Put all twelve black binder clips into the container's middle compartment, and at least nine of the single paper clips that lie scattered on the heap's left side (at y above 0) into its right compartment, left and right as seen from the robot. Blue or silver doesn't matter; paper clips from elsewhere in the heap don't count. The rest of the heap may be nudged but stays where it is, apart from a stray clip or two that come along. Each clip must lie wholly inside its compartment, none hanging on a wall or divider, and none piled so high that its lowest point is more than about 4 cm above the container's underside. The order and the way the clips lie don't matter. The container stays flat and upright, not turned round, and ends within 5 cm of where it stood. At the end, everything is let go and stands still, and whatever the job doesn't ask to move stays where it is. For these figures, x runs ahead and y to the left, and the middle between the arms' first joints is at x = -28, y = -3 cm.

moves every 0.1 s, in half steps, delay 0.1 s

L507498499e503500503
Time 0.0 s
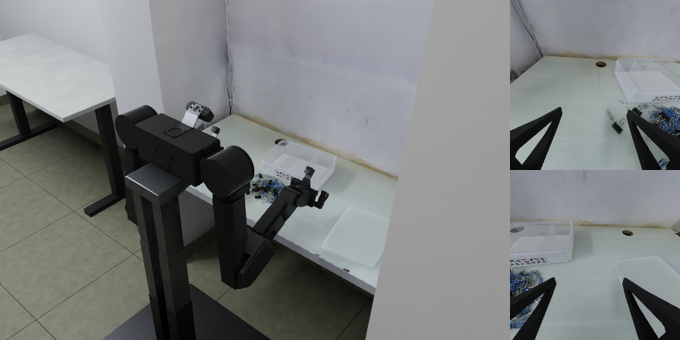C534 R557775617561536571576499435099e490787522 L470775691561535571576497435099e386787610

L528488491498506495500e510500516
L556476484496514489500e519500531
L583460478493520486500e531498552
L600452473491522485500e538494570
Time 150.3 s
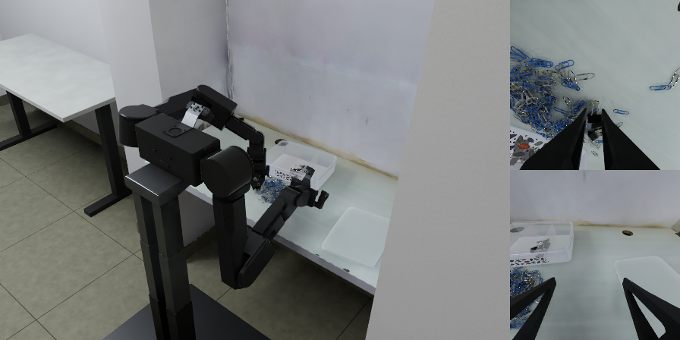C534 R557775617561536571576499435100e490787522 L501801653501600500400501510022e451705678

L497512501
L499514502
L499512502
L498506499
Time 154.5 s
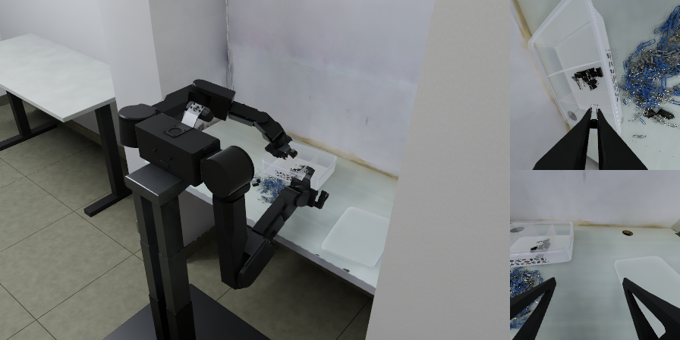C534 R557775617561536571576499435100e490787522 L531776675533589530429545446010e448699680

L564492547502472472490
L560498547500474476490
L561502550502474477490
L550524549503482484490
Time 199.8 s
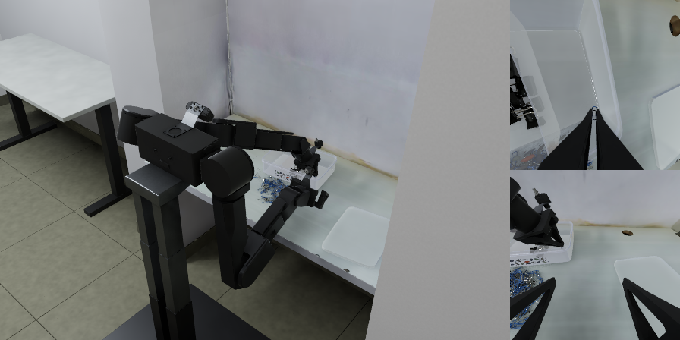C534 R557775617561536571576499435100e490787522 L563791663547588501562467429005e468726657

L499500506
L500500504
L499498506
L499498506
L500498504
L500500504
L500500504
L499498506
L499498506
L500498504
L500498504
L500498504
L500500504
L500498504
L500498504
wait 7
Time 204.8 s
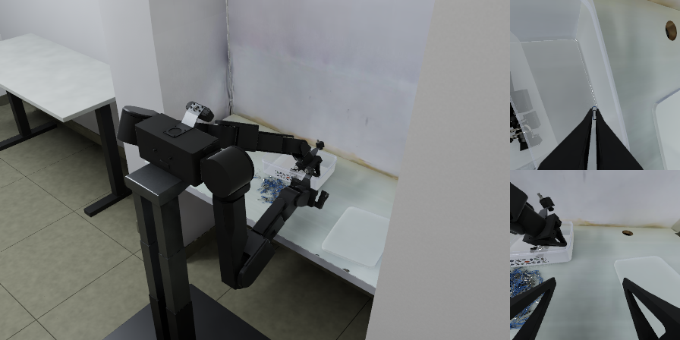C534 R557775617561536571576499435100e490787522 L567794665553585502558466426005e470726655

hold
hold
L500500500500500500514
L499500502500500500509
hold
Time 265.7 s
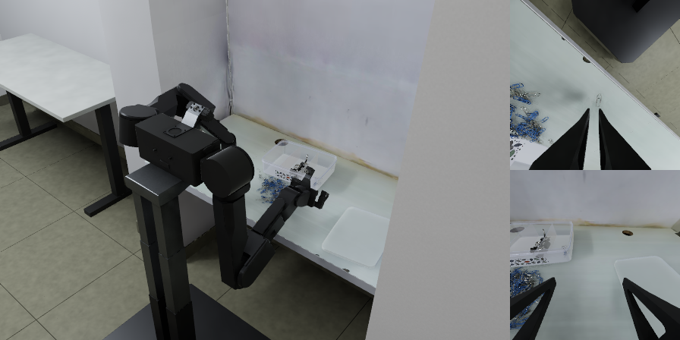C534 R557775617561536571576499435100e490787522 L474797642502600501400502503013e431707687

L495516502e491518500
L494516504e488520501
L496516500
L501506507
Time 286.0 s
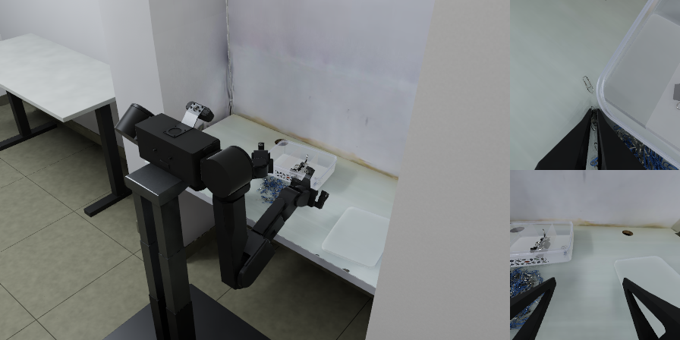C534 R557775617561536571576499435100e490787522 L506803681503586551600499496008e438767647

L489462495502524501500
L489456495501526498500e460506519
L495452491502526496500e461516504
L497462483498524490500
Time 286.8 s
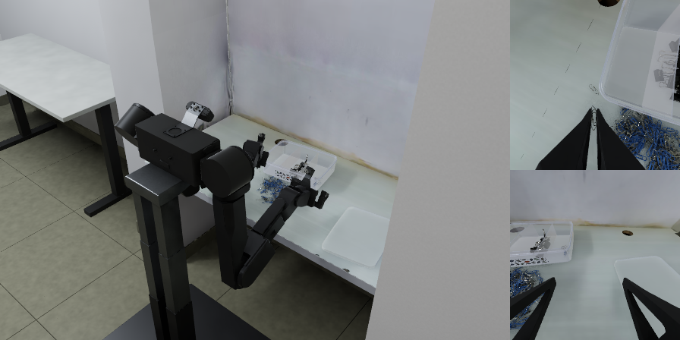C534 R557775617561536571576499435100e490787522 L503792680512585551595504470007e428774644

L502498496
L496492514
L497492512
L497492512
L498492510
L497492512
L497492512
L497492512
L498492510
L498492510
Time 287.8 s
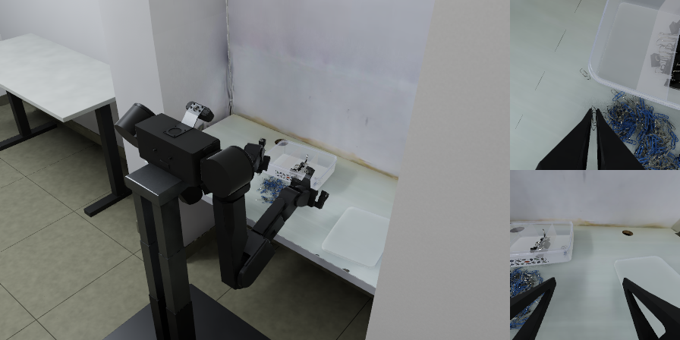C534 R557775617561536571576499435100e490787522 L504794675513588546595501470007e431777636

L498494508
L499494506
L499494506
L499494506
L499494506
L499494506
L497494505
L499496502
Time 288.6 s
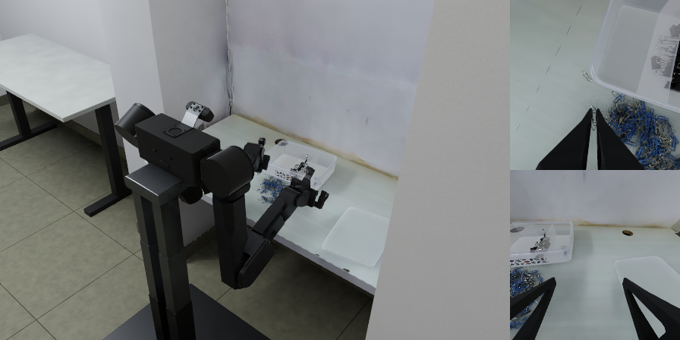C534 R557775617561536571576499435100e490787522 L504794676513588546595501470007e430777637

hold
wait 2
L503466503509510491500
L506434505518520484500
L507422503522522481500
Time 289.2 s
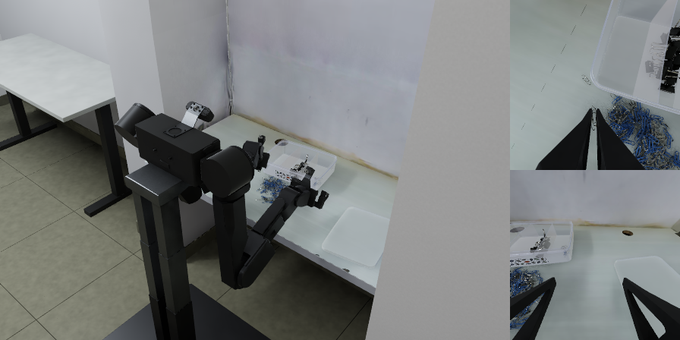C534 R557775617561536571576499435100e490787522 L504789678518585550594499467007e429777638

L516428494521524483500
L542450484508522486500
L562472480496520489500
L554482487496514494500
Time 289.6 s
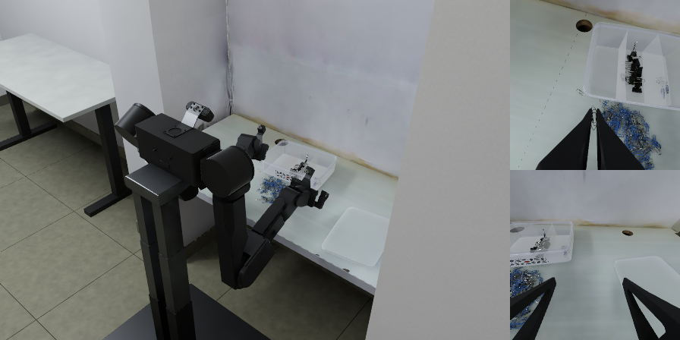C534 R557775617561536571576499435100e490787522 L509777678535577554588493453007e427775642

L561498482492514498500e538478513
L570514477487516500500e540474518
L576508482489516499500
L579506477488516497500
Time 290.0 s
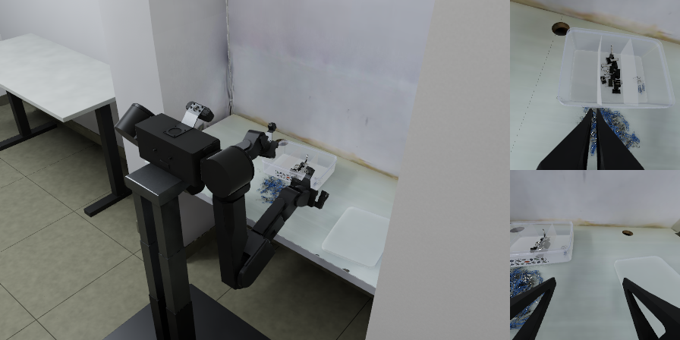C534 R557775617561536571576499435100e490787522 L519775676543577547583487445006e433771645

L578512474486516498500
L575512480485516500500e544462520
L573508485487514499500e542456528
L570506491496516500500
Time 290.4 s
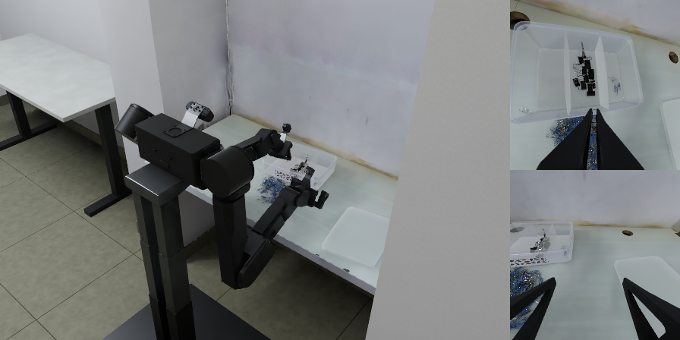C534 R557775617561536571576499435100e490787522 L537774671553579531573476436006e443765646

L562518485491514500500
L543518482491508500500
L536516484491506500500e522476510
L536510488492508498500e520470518
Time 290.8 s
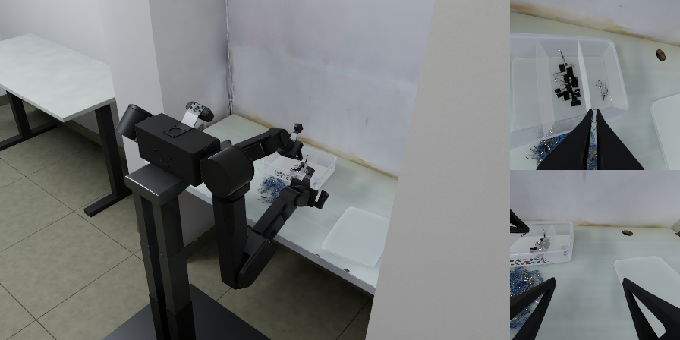C534 R557775617561536571576499435100e490787522 L547775670557578525567473431006e449760648

L531506499501508503500
L523514497497504503500
L519520491495504502500
L521512483493504501500
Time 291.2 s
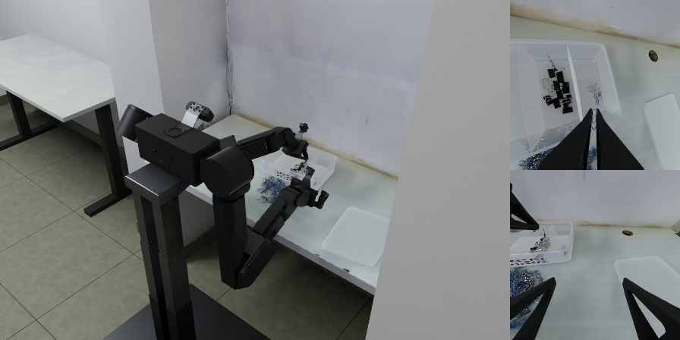C534 R557775617561536571576499435100e490787522 L554775670560577520563470429006e452755651

L520506485494504499500e513478510
L521504488496504500500e512474517
L513506500505504504500
L509516504498502504500
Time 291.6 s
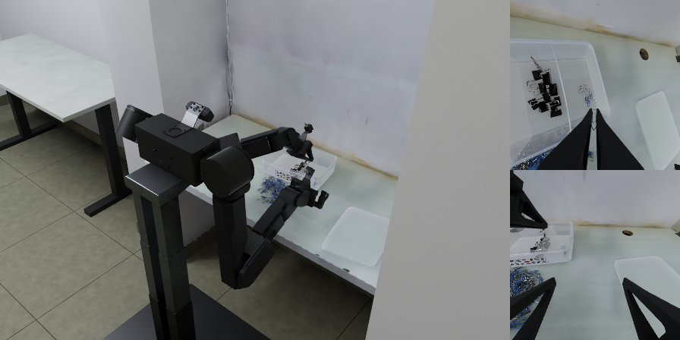C534 R557775617561536571576499435100e490787522 L558773667563576516559466427006e454752652

L503520499
L501514498
L502508496
L502510496
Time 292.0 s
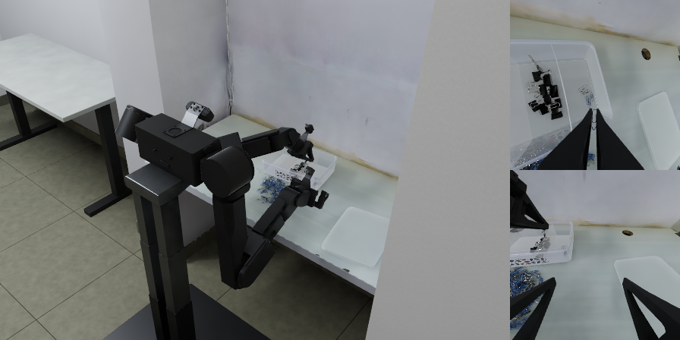C534 R557775617561536571576499435100e490787522 L559775668562577515560466427006e455751653

L501510498
L501510498
L502508496
L502508496
L502508496
L502508496
L501508498
L502506496
L503502495
L502502496
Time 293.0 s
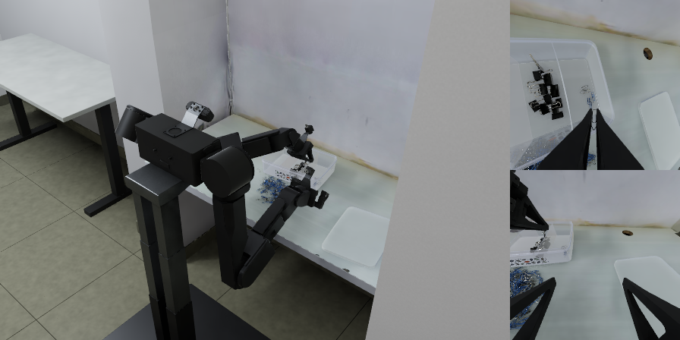C534 R557775617561536571576499435100e490787522 L558776668561578515560467427006e455751653

L503502495
L503502495
L503502495
L503502495
L503500495
L502500496
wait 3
Le497480521
Le496460542
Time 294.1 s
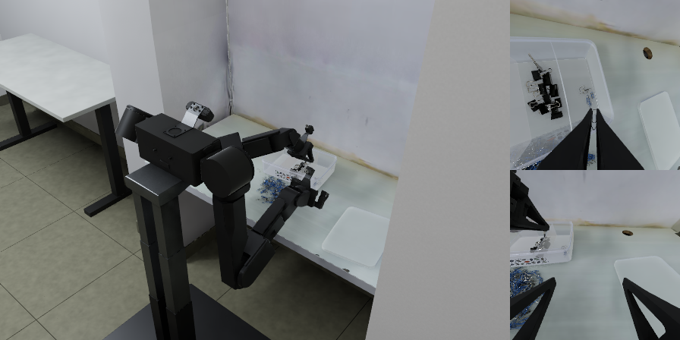C534 R557775617561536571576499435100e490787522 L559776666562577513560464428006e455750653

L494498517512500503500e495444555
L487498527510498502500e490442555
L490498517508500502500e494440548
L494494508508502502500e499438541
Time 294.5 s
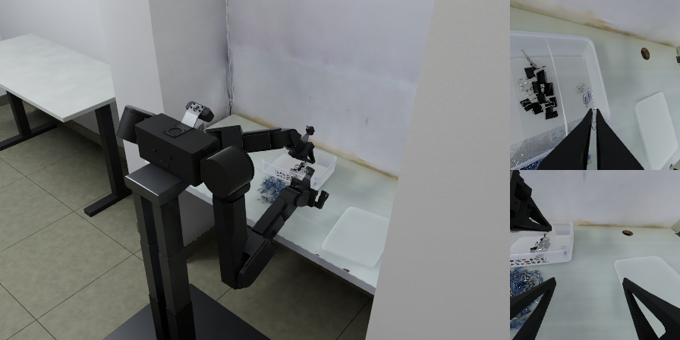C534 R557775617561536571576499435100e490787522 L560776666562578512560463430006e455740661

L495492506510504502500e503434537
L494494508508504502500e503432532
L492498512508502502500
L492500514508500502500
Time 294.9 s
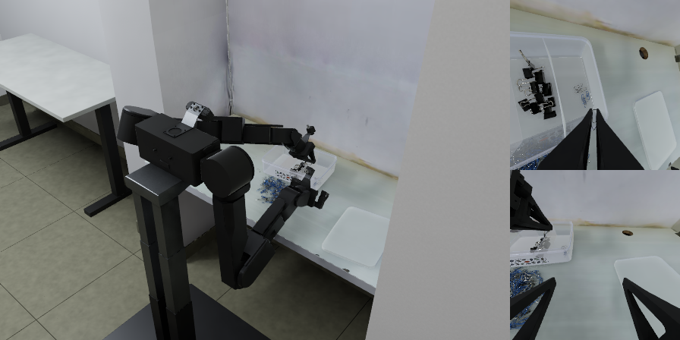C534 R557775617561536571576499435100e490787522 L560775666562578513560464428006e457728667

L493502506
L492502503
L493504501
L495504502
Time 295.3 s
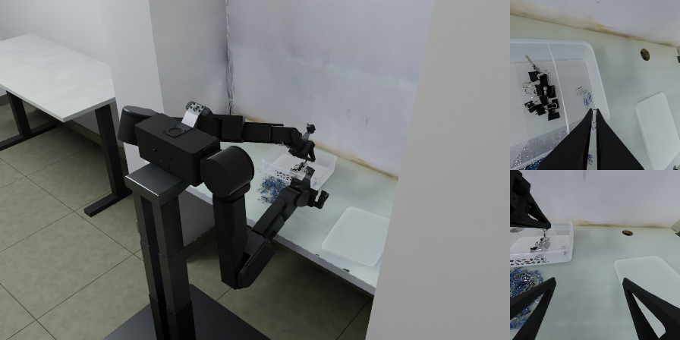C534 R557775617561536571576499435100e490787522 L560774667562577514560465428006e457726668

L494504504
L494504504
L494504504
L494504504
L494504504
L494504504
L495504502
L496504498
hold
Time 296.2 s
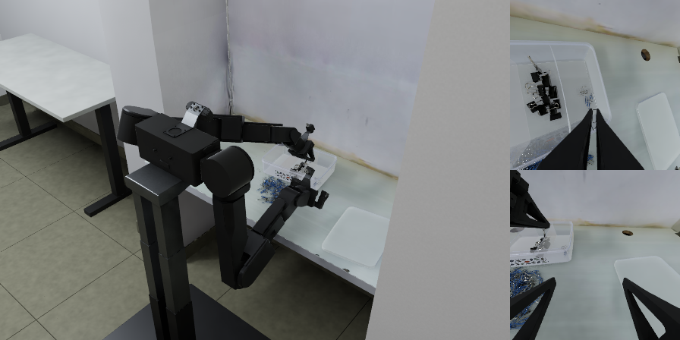C534 R557775617561536571576499435100e490787522 L560774668562577515560466428006e456726668

hold
L509526495492506512500
L518552490485510524500
L521562503487502523500
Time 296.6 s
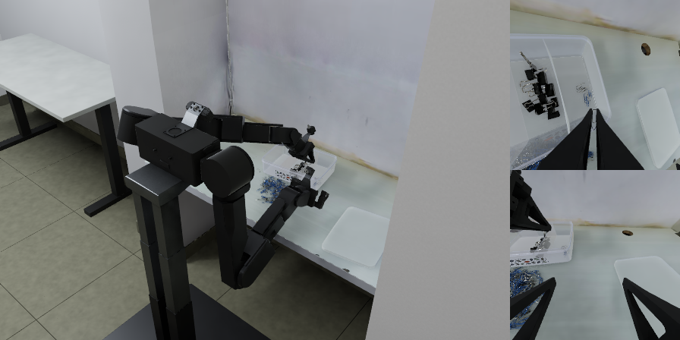C534 R557775617561536571576499435100e490787522 L560778666558581508558466426006e458726667

L524544505493500515500
L516536508495498511500
L507520514498496508500
L506516507
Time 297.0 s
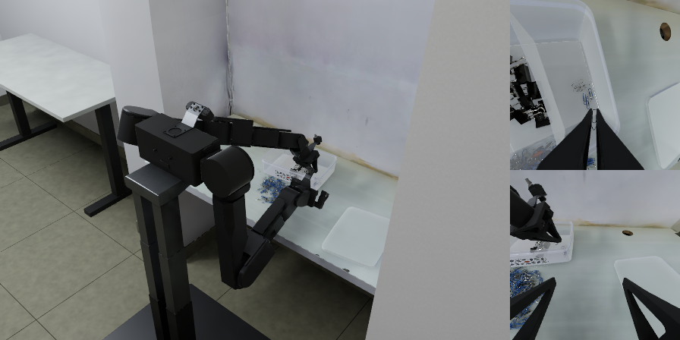C534 R557775617561536571576499435100e490787522 L563788665550586502560467427006e465725661

L510514502
L511518496
L510518493
L508516497
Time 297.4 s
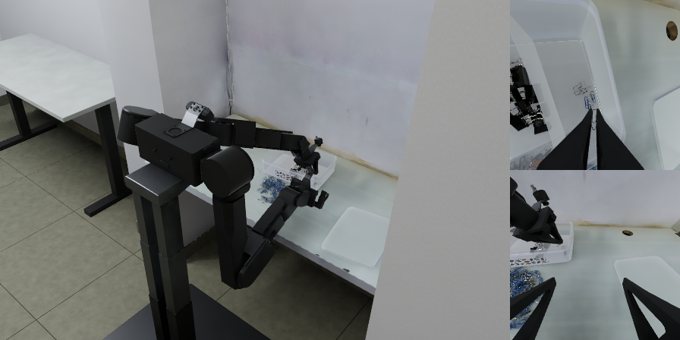C534 R557775617561536571576499435100e490787522 L564790666550587503560468427006e467725658

L505516498
L503518497
L505520494
L503514495
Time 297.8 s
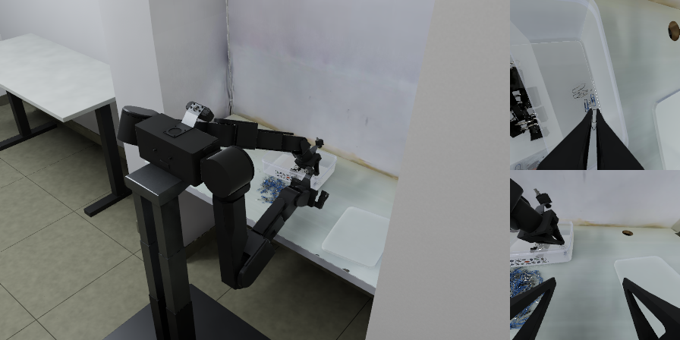C534 R557775617561536571576499435100e490787522 L565792667550587503560468427006e469725656

L503508495
L502504496
L502504496
L503502495
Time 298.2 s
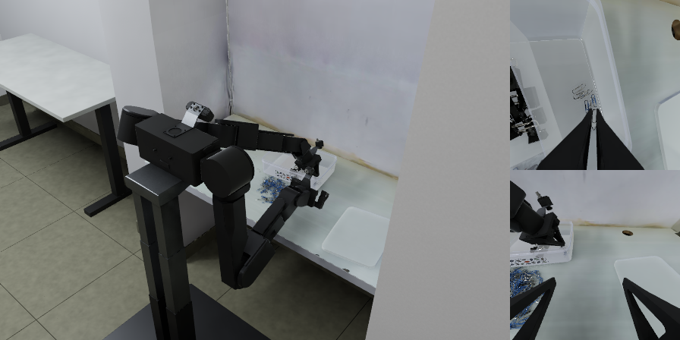C534 R557775617561536571576499435100e490787522 L565793667549587503561468427006e470725655

L503502493
L503502495
L503502493
L503502493
L503502493
L503502493
L503502493
L503502495
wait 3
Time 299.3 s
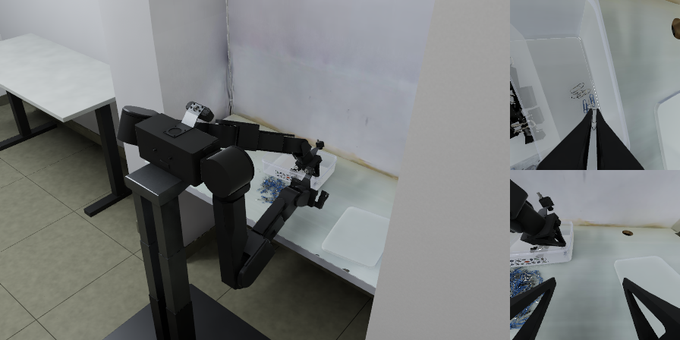C534 R557775617561536571576499435100e490787522 L565794666549587503561468427006e470725655

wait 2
L501500498498500499508
L500500500500500500508
L500500500500500500505
hold
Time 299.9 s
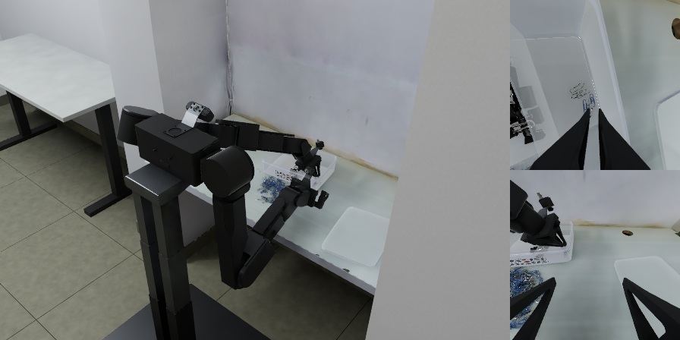C534 R557775617561536571576499435100e490787522 L565794666549587503561468427013e470725655

hold
hold
L488468503
L477436507
L472406509500508496500
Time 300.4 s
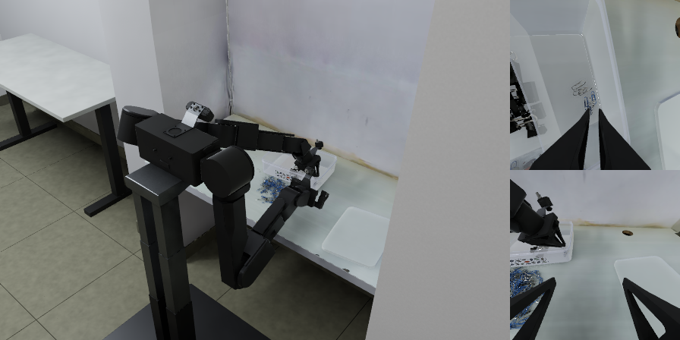C534 R557775617561536571576499435100e490787522 L563792665547588503563469428013e468725657

L471392515503510495500
L468412516507522494500
L462444511508532497500
L450478523509536500500
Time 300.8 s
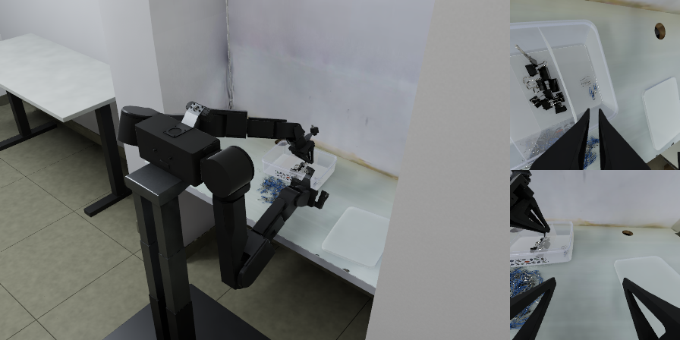C534 R557775617561536571576499435100e490787522 L557777668548588499555469423013e459720669

L446490532511538501500
L442496539513536501500
L444490536511536501500
L448484538510536498500
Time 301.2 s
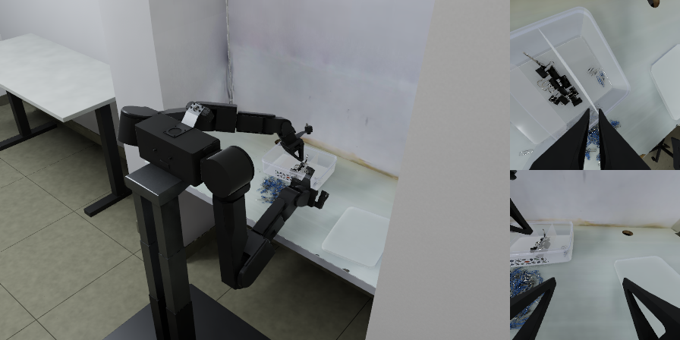C534 R557775617561536571576499435100e490787522 L546777672546588489531473409013e449717677

L448486538511536496500
L445492539510534498500
L443494538510536498500
L446492541511534496500
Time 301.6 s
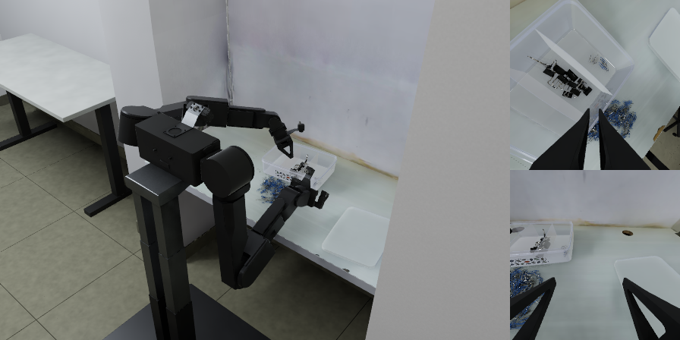C534 R557775617561536571576499435100e490787522 L536776676544588480503476403013e440715682

L445492547509532495500
L443494553509530495500
L443496557509528495500
L444496554510530493500
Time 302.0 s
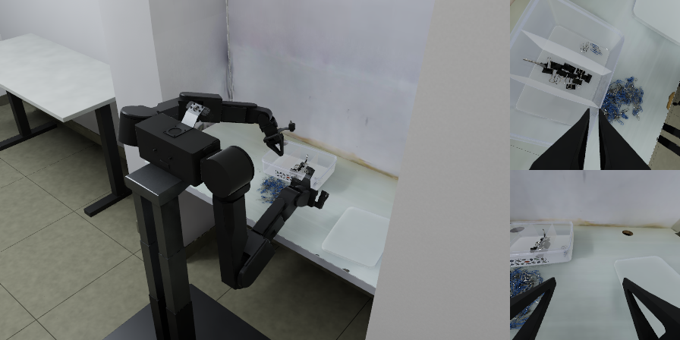C534 R557775617561536571576499435100e490787522 L526775680541587471473481406013e434712685

L446496555510530493500
L444494554508530493500
L445494556509528491500
L444494556507526490500
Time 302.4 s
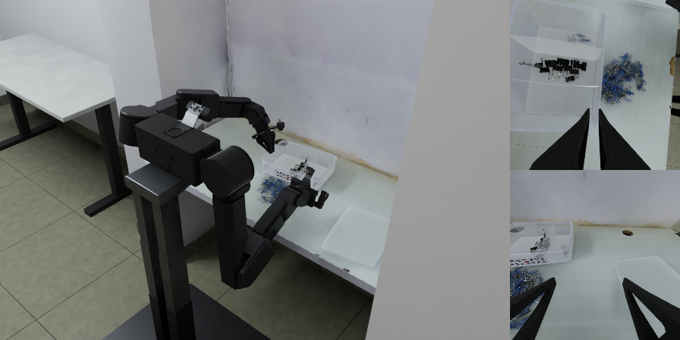C534 R557775617561536571576499435100e490787522 L516775685537585463446488417013e431710687

L444492554505526489500
L448490551503526488500
L454484547502526486500
L471502535500520485500
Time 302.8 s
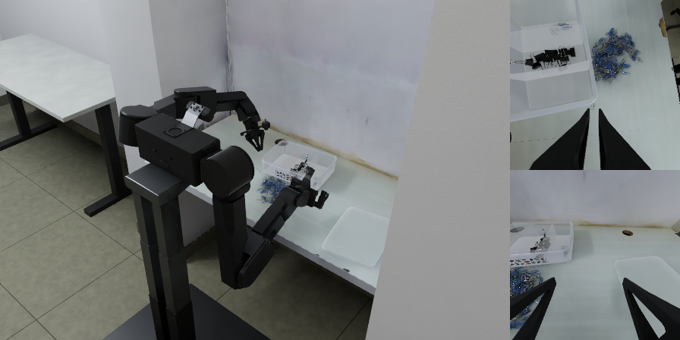C534 R557775617561536571576499435100e490787522 L505777691532585458428494431013e429709688

L485516517496514485500e504492500
L492550498496508494500e520496494
L482578505507506508500
L497556501
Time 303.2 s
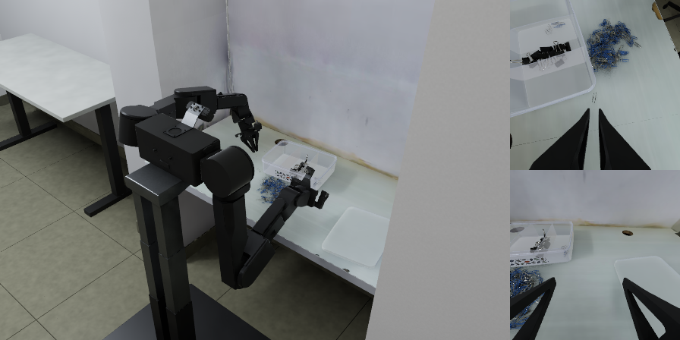C534 R557775617561536571576499435100e490787522 L500783697535582454420501440013e430710687

L506548492
L505548494
L506542492
L504532495
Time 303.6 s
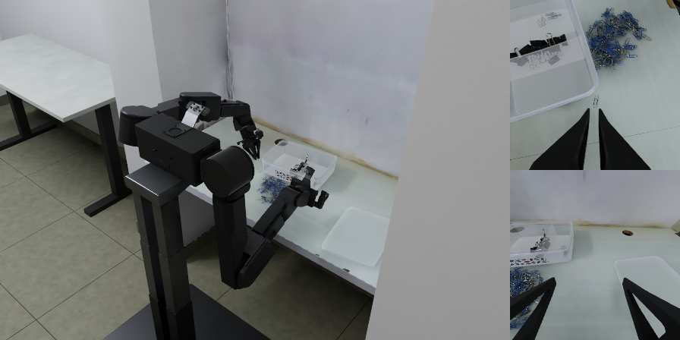C534 R557775617561536571576499435100e490787522 L502791695536581454420501440013e434713685

L503524497e522500490
L502520501e521498492
L497518501505502504500
L503514503
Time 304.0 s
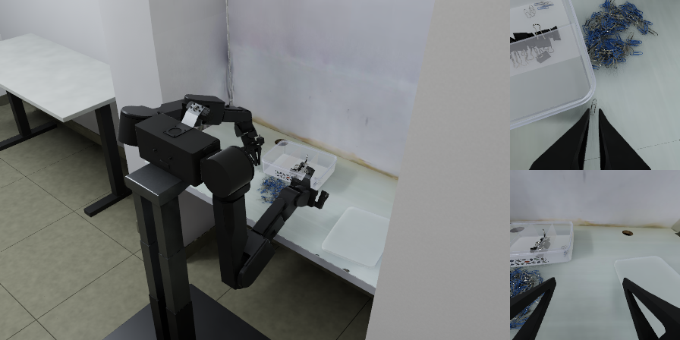C534 R557775617561536571576499435100e490787522 L503798693535581453420500440013e439715683

L506510501
L504512500
L501516498
L497514501
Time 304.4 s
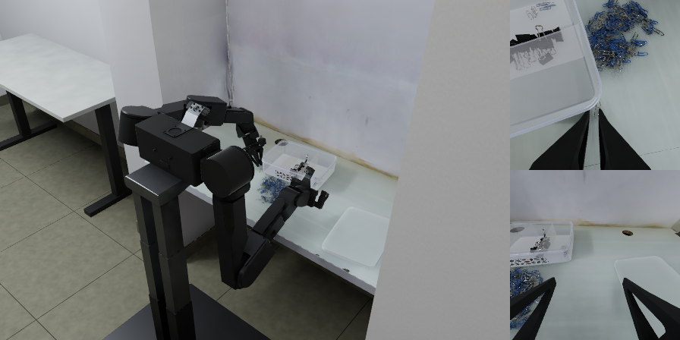C534 R557775617561536571576499435100e490787522 L505799693535581454420501440013e441715682

L497508503
L497502503
L497502503
hold
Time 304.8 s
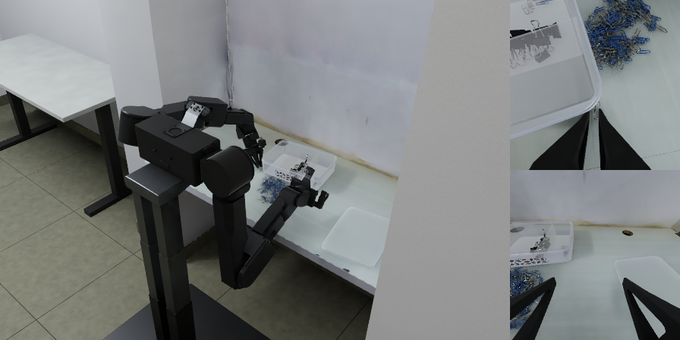C534 R557775617561536571576499435100e490787522 L505800693535582454420500440013e441716681

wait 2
L497504497500502500507
L494508493500504500507
L494514493
L494516493
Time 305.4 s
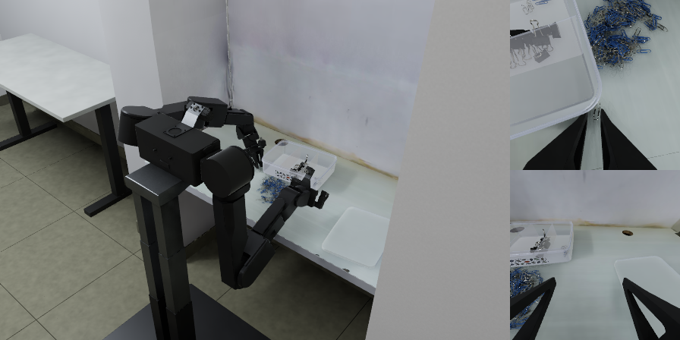C534 R557775617561536571576499435100e490787522 L505800693535582454420501440019e441716681

L495518496
L499516497
L501516498
L500500500500500500500
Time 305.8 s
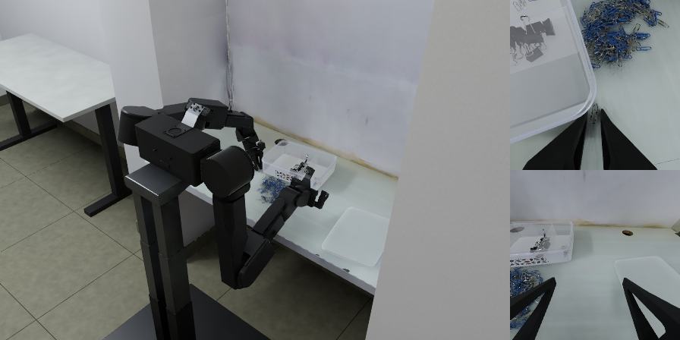C534 R557775617561536571576499435100e490787522 L504803692535581453419501441019e442718681

L500500500
L500498500
L498498499
hold
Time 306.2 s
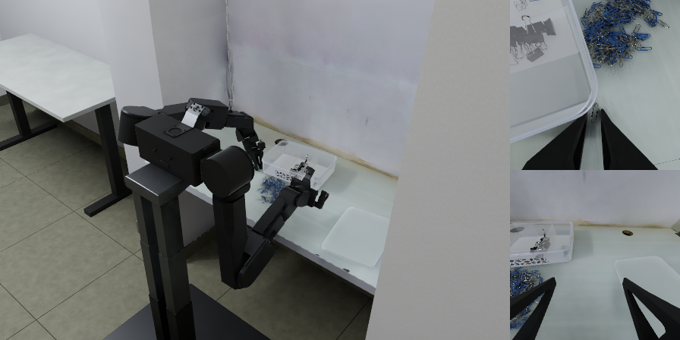C534 R557775617561536571576499435100e490787522 L504803692535581453419501441020e442718680

hold
hold
L498498499500500500487
L498498499500500500487
